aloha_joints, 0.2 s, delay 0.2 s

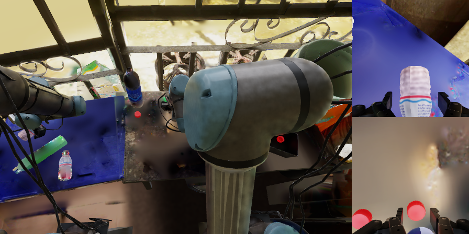R joints 100 -53 118 -166 -91 16, 545 -50 22, 21 2 -98, 10 99 4, 45. L joints 99 -46 111 -145 -59 48, 469 623 -18, -23 49 -84, 70 68 20, 74. Camera 78 8 867, 46 -6 -89, -4 -100 5
[1.727, -0.800, 1.935, -2.523, -1.025, 0.844, 0.84, 1.744, -0.926, 2.052, -2.902, -1.591, 0.276, 0.52]

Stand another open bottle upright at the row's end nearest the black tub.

[1.728, -0.805, 1.940, -2.521, -1.024, 0.841, 0.79, 1.744, -0.926, 2.052, -2.902, -1.591, 0.276, 0.51]
